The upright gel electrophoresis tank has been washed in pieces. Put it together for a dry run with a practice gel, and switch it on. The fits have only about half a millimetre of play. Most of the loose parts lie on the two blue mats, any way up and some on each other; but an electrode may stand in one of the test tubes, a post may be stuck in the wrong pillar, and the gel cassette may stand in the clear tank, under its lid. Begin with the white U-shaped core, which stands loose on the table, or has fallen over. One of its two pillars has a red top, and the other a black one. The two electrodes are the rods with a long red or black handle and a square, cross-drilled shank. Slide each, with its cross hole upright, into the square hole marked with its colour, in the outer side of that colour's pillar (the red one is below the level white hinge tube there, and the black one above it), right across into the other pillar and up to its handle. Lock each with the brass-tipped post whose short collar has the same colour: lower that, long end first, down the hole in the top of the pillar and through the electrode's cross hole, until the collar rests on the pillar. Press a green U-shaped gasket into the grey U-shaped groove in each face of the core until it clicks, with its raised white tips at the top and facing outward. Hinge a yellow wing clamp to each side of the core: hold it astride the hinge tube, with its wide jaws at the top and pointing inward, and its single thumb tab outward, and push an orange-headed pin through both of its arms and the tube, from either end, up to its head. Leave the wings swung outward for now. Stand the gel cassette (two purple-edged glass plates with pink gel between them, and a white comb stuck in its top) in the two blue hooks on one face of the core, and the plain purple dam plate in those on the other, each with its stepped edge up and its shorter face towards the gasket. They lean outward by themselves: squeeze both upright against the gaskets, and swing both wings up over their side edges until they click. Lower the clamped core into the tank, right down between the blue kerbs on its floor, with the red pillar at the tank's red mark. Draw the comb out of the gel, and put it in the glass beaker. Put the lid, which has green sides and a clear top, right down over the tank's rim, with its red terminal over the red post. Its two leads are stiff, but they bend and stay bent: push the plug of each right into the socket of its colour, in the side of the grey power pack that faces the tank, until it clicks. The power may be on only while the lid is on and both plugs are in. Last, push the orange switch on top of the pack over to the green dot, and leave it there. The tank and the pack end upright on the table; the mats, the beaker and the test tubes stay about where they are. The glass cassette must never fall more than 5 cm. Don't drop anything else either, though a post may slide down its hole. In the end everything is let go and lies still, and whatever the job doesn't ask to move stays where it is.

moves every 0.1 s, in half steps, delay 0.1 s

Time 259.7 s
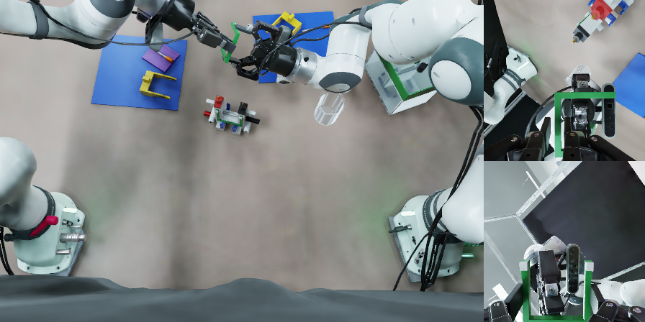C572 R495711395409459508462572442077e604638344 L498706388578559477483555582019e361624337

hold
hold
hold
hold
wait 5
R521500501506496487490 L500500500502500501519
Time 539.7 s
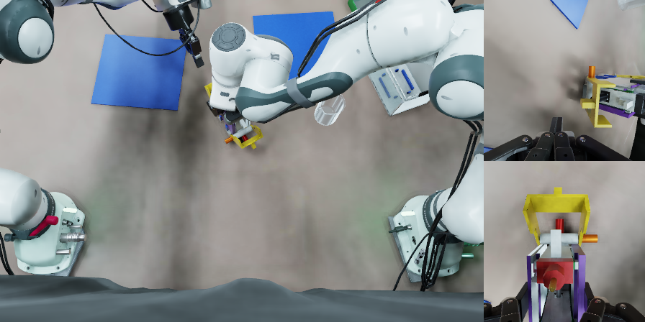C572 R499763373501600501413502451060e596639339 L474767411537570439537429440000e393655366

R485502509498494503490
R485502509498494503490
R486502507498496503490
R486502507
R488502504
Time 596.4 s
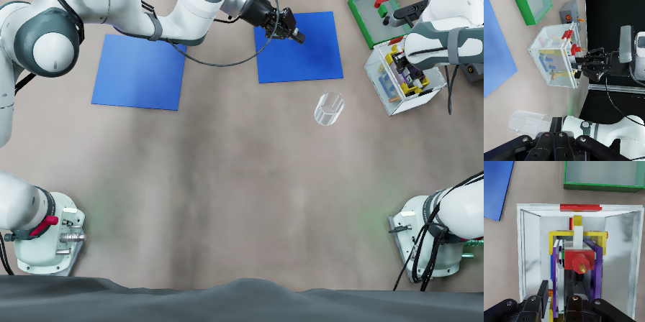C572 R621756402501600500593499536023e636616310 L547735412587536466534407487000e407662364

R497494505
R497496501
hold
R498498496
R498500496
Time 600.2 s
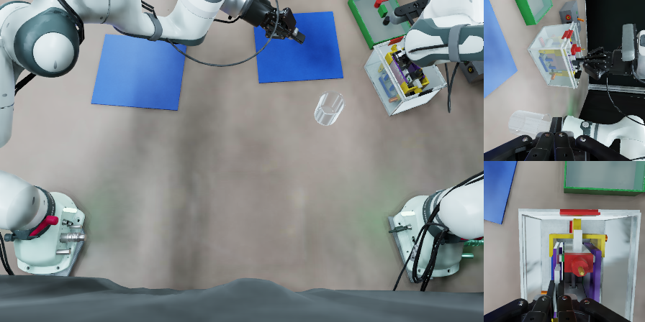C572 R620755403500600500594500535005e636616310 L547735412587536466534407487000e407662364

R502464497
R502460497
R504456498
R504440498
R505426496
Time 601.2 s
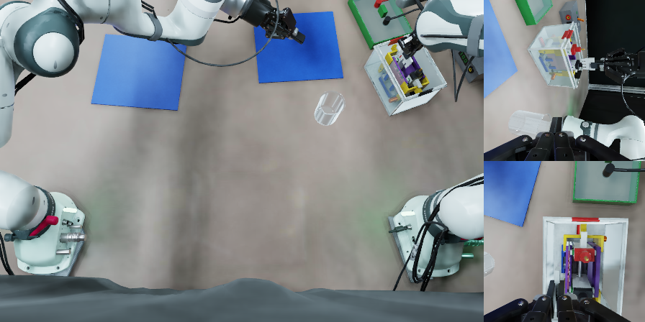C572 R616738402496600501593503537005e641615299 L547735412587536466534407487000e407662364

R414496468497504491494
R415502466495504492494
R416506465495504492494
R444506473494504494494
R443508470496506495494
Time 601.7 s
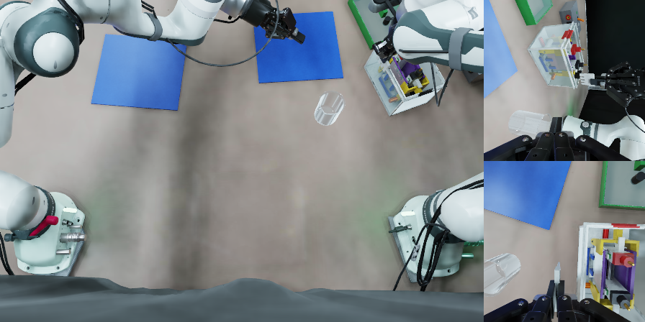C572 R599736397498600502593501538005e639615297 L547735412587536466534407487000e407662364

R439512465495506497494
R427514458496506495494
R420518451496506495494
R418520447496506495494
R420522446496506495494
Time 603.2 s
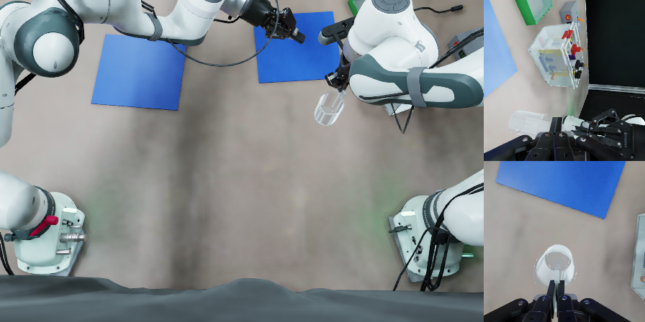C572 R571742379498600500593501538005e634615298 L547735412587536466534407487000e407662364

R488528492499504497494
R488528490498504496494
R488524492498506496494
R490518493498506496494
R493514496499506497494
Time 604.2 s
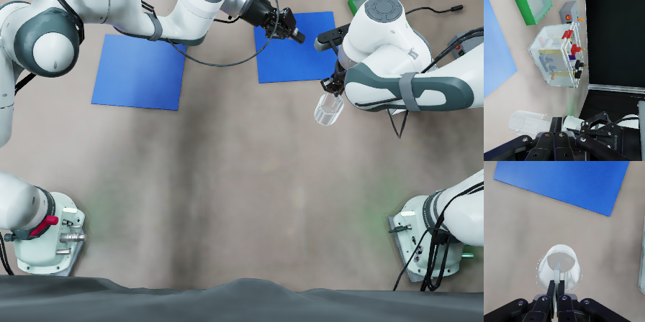C572 R569747378499600500593501536005e632615300 L547735412587536466534407487000e407662364

R501504503
R501500506
R502498508
R502496508
R502496508
R501498506
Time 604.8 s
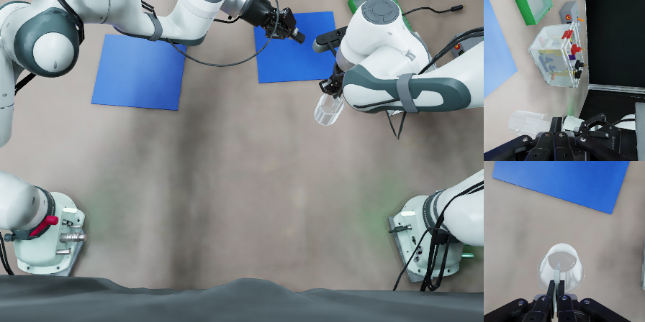C572 R569748377499600499594501535005e631615301 L547735412587536466534407487000e407662364

R502498504
hold
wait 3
R503512499
R504522500
R502536501
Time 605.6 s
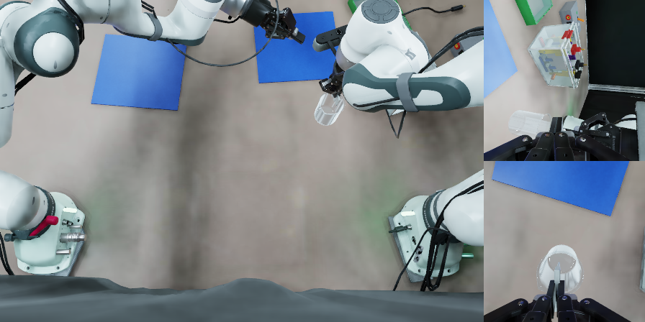C572 R569748378500600500594500535005e631615301 L547735412587536466534407487000e407662364

R501548503
R501558503
R501564498
R502566497
R503560495
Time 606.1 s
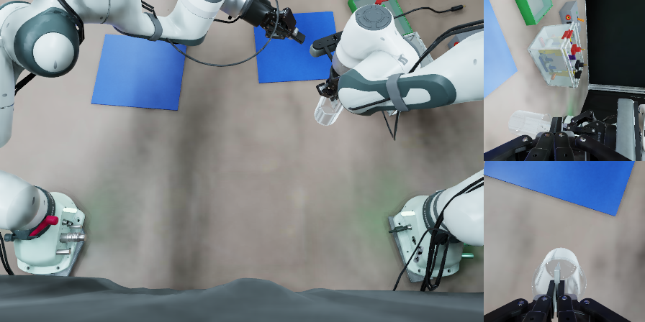C572 R568756379500600499593500536005e627616307 L547735412587536466534407487000e407662364

R505544496
R505536496
R505528496
R505524496
R505520496
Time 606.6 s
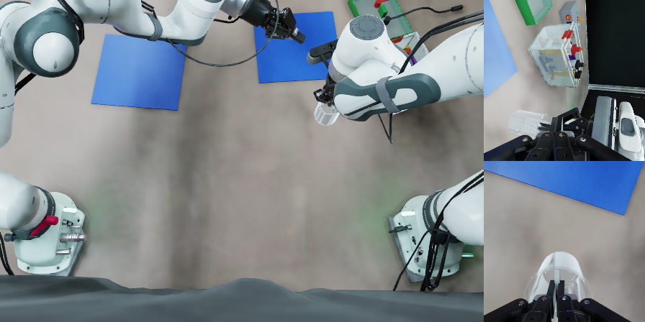C572 R568764379500600498593500536005e622618313 L547735412587536466534407487000e407662364

R506518494
R506518494
R506514494
R506516494
R506518494
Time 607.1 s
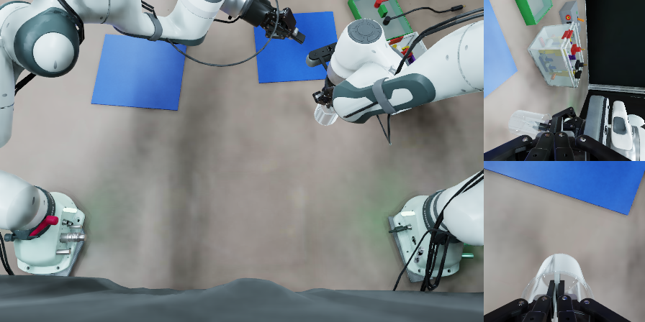C572 R568767379500600499593500536005e621619316 L547735412587536466534407487000e407662364

R506514494
R506510494
R506504494
R506500494
R506500494
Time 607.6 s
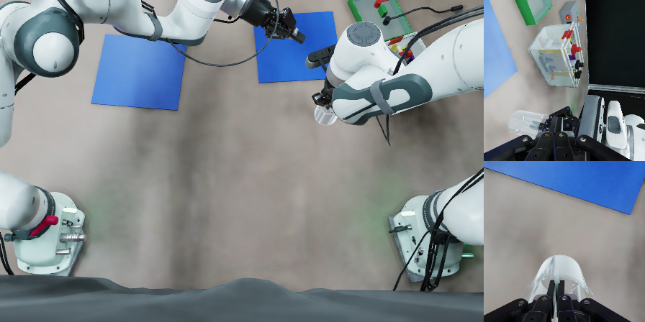C572 R568769379500600499593500536005e620619317 L547735412587536466534407487000e407662364

R506498494
R503496495
R502494497
R501492498
R501492498
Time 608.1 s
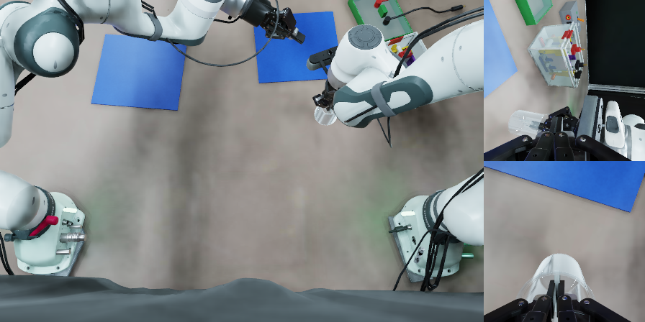C572 R569770378500600499594500535005e620619317 L547735412587536466534407487000e407662364

R501492498
R501494498
R501496498
hold
hold
hold
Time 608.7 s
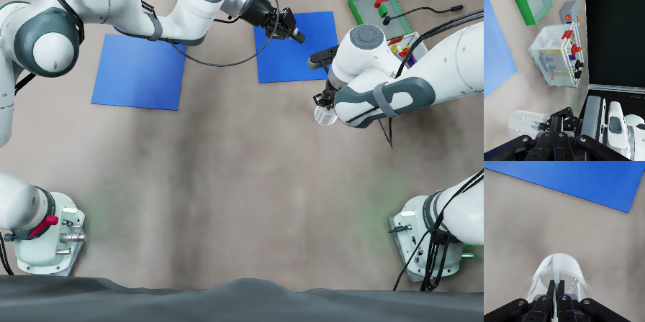C572 R569769378499600500594500535005e620619316 L547735412587536466534407487000e407662364

hold
R500502500498500499514
R500502500498500499508
R500502500498500499508
hold
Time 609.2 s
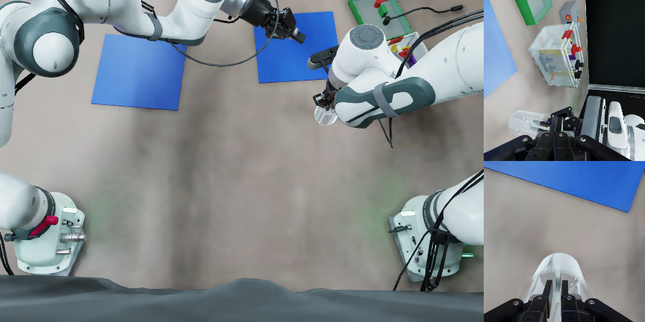C572 R569769378500600500594500535014e620619316 L547735412587536466534407487000e407662364

hold
hold
hold
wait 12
R500470500
R500438500
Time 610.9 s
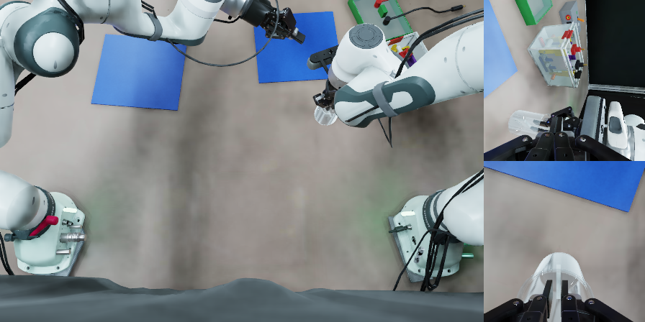C572 R569769378500600499594500535013e621619315 L547735412587536466534407487000e407662364

R502404504
R504376505
R517360521
R529354536
R542384553
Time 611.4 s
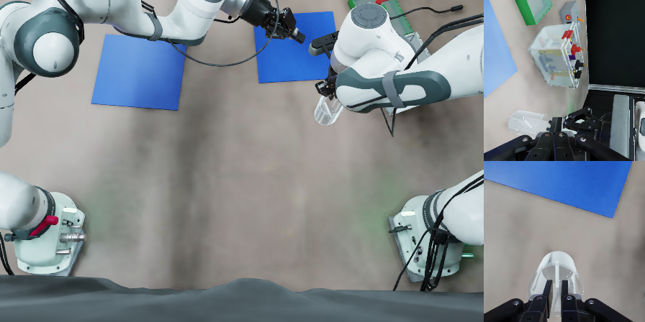C572 R569754381502600499594498535013e626616308 L547735412587536466534407487000e407662364

R549416565
R549448568
R547476571
R544490576
R542498582
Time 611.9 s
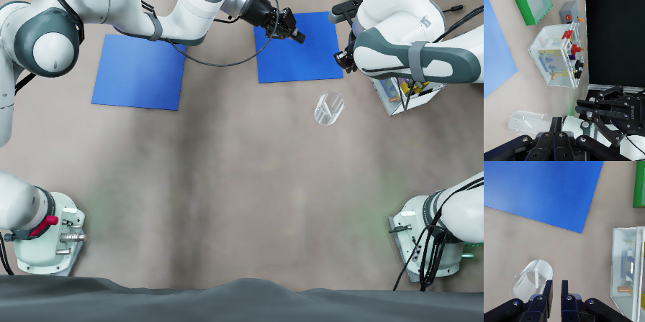C572 R579740394501600501594499534013e631615304 L547735412587536466534407487000e407662364

R542504587497498501500
R542506589
R542506589
R544504590
R544502590499498502500
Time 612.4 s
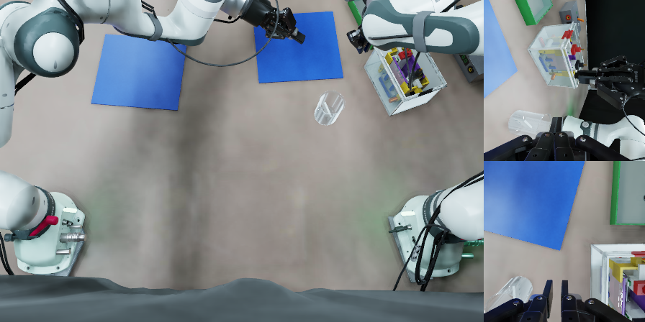C572 R588740409501600500594499533013e629617312 L547735412587536466534407487000e407662364

R544502590
R543502592
R541502591
R540502590
R538502592
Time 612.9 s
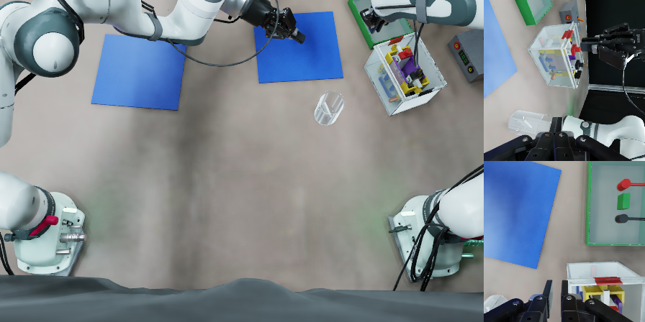C572 R598740425502600501595498532013e627619322 L547735412587536466534407487000e407662364

R537502590497498505500
R536500592497498505500
R536502592498498506500
R535504594498498506500
R536506592498498506500
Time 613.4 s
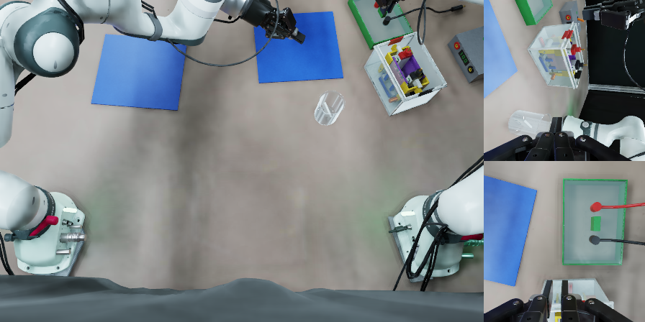C572 R607740441502600500595498532013e626624333 L547735412587536466534407487000e407662364

R535522589498498506500
R532536587
R528546582
R520558568
R512562555500498504500
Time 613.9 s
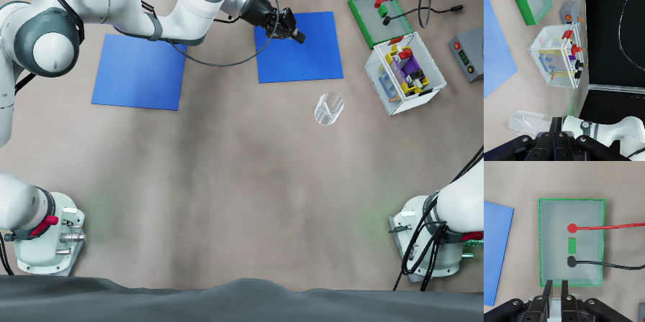C572 R616745455502600500595498531013e626631344 L547735412587536466534407487000e407662364

R505558544
R500546536
R497536531503498507500
R496528528503498507500
R496522524505498508500
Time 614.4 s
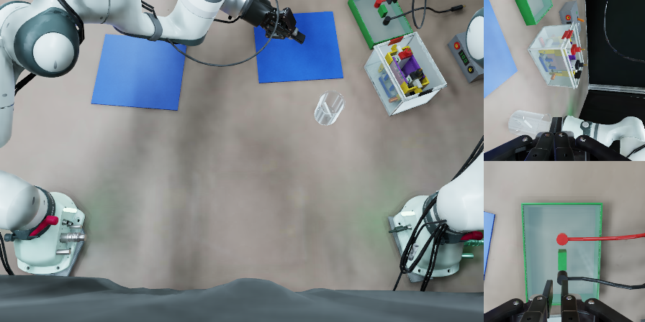C572 R618756460503600498595498531013e625638353 L547735412587536466534407487000e407662364

R496518524506498506500
R496516521506498506500
R494516520506496506500
R494516520504496505500
R494516520503496507500
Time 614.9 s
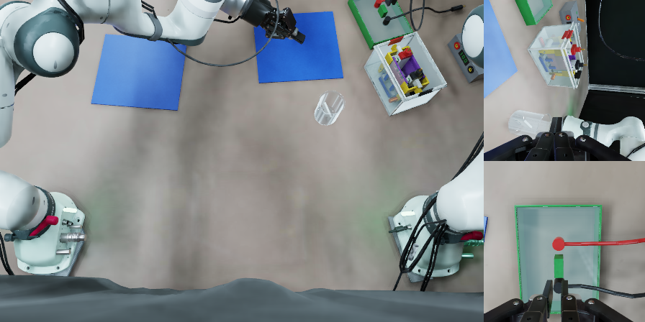C572 R619760462503600498595498530013e625641355 L547735412587536466534407487000e407662364

R494510520503498507500
R494506517505498508500
R492502516505498508500
R491498513506496506500
R490496512506496506500
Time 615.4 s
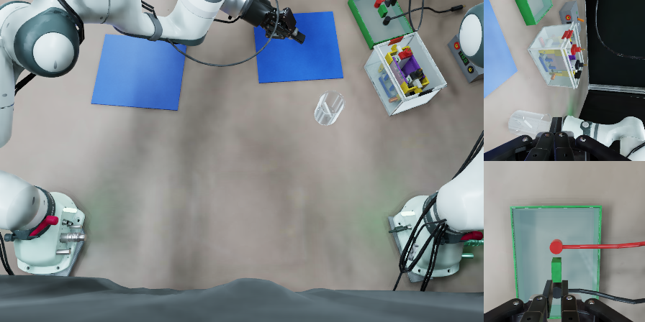C572 R620762463502600497595498530013e625642356 L547735412587536466534407487000e407662364

R490496512506496506500
R492498509504498505500
R495500504
hold
hold
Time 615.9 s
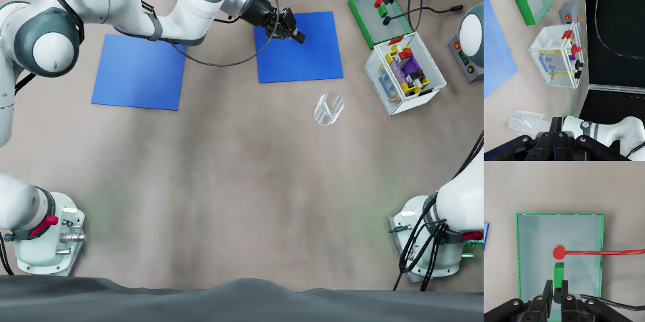C572 R618761464500600500595500532013e625642356 L547735412587536466534407487000e407662364

hold
hold
R503520499500500500518
R503536499500500500518
R503546499500500500517
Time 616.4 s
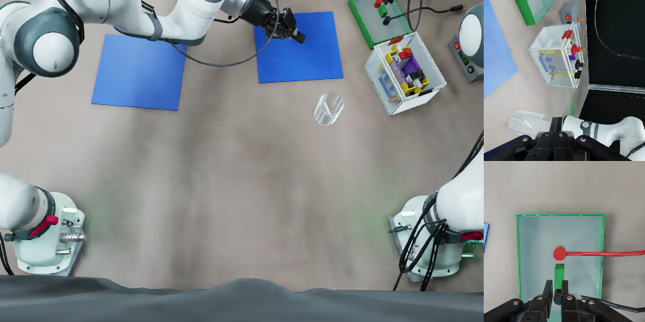C572 R618762465499600500595500532019e625643357 L547735412587536466534407487000e407662364

R502542497498500499506
R502536497
R501526498
R500520500
R500514500
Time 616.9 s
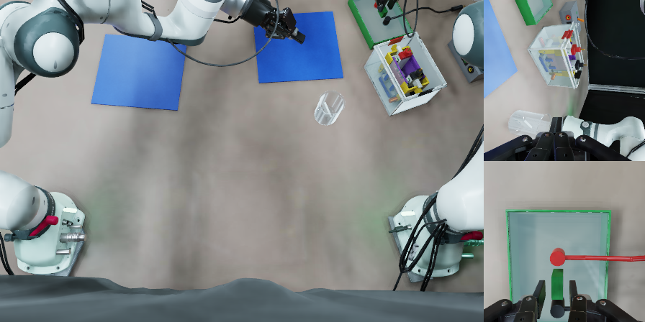C572 R619770464500600499595500532031e624646359 L547735412587536466534407487000e407662364

R499514502
R499516502
R497518501
R497514501
R497508501
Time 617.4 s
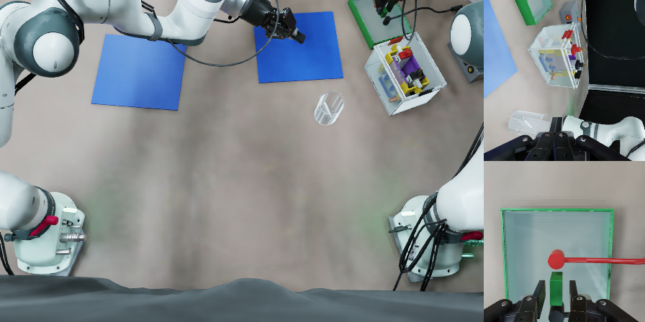C572 R619773464500600499595500532031e624647360 L547735412587536466534407487000e407662364

hold
hold
hold
hold
hold
R500498500501500503468
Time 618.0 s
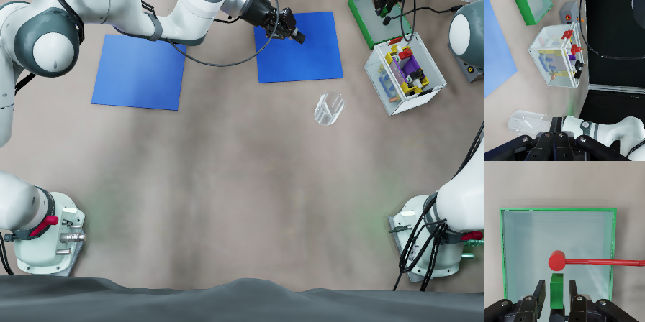C572 R618774464500600499595500532031e624648361 L547735412587536466534407487000e407662364

R502498501499500502468
R503500499500500500469
R501500498500500500483
R501500498500500500484
R501500498500500500484
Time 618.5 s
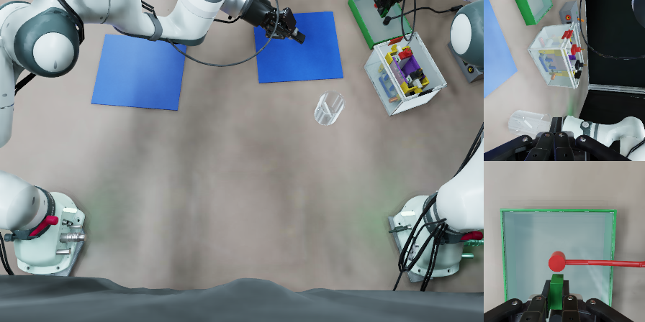C572 R619773464499600500595501532015e624647360 L547735412587536466534407487000e407662364

R501500498500500500484
R501500498
R501500498
R501500498
R501500498
R501500498
R501500498
R501500498
R501500498
R501480498
R501460498
R500418500
R498376499
R499342497
R500322496
R506320494
R509326494
